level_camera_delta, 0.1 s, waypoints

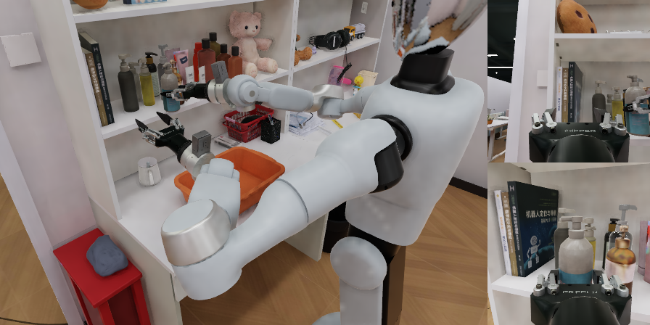R -255 400 1107, -87 17 47, 48 0 88, 55. L -270 396 884, -70 -26 66, 69 0 73, 68. Camera 835, 0 53 85, 100 0 0

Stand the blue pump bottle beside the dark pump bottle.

R472506513499493499477 L502498501500501500501
